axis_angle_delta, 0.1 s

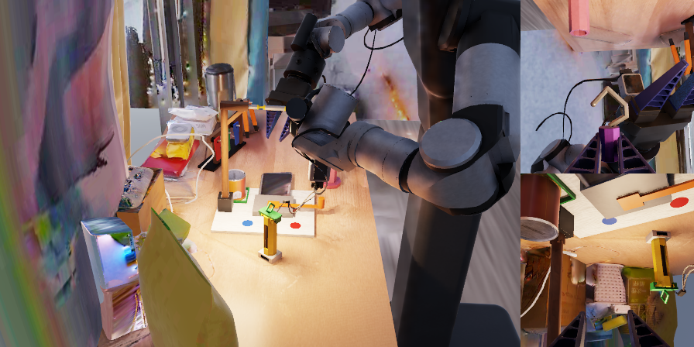R 350 -64 170, 33 67 -67, -90 44 0, 33. L 254 20 235, 0 -87 -50, 100 -1 2, 15. Camera 296 1116 759, 7 -86 -51, -100 -7 0

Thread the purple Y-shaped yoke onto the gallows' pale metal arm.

right position: 0.0 0.0 0.0; rotation: 0.43 0.59 0.68 0.1; gripper: 3.4
left position: 0.3 0.0 0.1; rotation: -0.71 -0.50 0.50 0.1; gripper: 0.0
